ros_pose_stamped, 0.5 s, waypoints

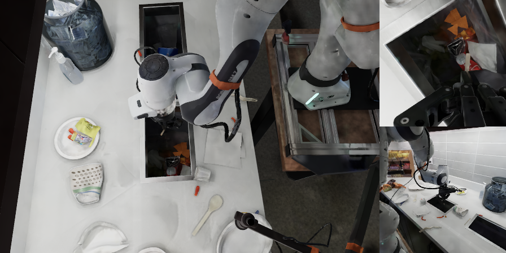R 513 164 36, 1 3 -100, -89 46 0, 5. Camera 431 499 904, 0 -36 -93, -100 0 0
pose: {position: {x: 0.5127, y: 0.1642, z: 0.0364}, orientation: {x: -0.520, y: 0.854, z: 0.009, w: 0.010}}
gripper: {position: 0.0049}

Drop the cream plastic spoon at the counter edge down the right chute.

pose: {position: {x: 0.5111, y: 0.1602, z: 0.0482}, orientation: {x: -0.525, y: 0.851, z: 0.001, w: 0.001}}
gripper: {position: 0.0305}
